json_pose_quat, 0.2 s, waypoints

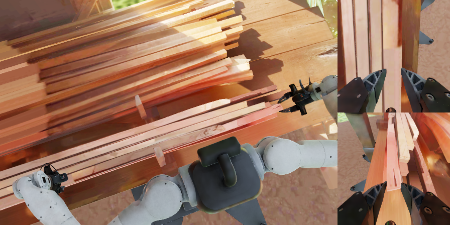R 197 -444 112, 4 66 -75, 100 -1 4, 32. L 193 602 144, 2 -11 -99, -100 -1 -2, 31. Camera -4 181 1514, 24 -8 -97, -33 -94 0
{"right": {"position": [0.197, -0.444, 0.112], "rotation": [0.234, -0.662, -0.662, -0.262], "gripper": 0.032}, "left": {"position": [0.193, 0.602, 0.144], "rotation": [0.033, 0.708, -0.704, 0.047], "gripper": 0.031}}

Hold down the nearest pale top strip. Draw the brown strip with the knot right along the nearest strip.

{"right": {"gripper": 0.020}, "left": {"position": [0.194, 0.586, 0.145], "rotation": [0.035, 0.707, -0.704, 0.049], "gripper": 0.021}}
